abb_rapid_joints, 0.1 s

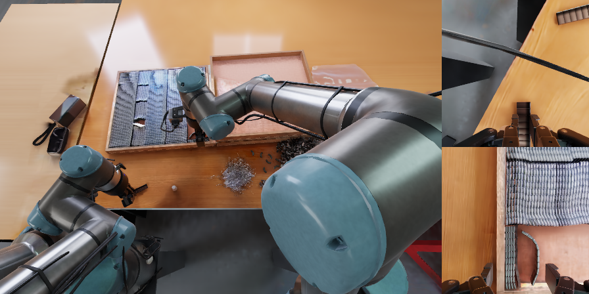R joints 120 -64 104 -130 -90 117, 437 101 38, 0 0 -100, 100 6 0, 67. L joints 64 -115 161 -136 -90 36, 232 345 16, 0 0 -100, 88 47 0, 18. Camera 48 24 787, 42 1 -91, -1 -100 -2
T_ROB_R: MoveAbsJ [120.5,-63.7,104.2,-130.3,-89.9,117.3], vmax, fine, tool0;
T_ROB_R: g_MoveTo 66.8;
T_ROB_L: MoveAbsJ [63.7,-114.9,160.8,-135.9,-89.9,35.9], vmax, fine, tool0;
T_ROB_L: g_MoveTo 17.6;

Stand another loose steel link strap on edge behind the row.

T_ROB_R: MoveAbsJ [120.4,-63.3,104.7,-131.2,-89.8,117.3], vmax, fine, tool0;
T_ROB_R: g_MoveTo 66.6;
T_ROB_L: MoveAbsJ [63.6,-119.9,158.9,-129.0,-89.9,35.8], vmax, fine, tool0;
T_ROB_L: g_MoveTo 0.1;
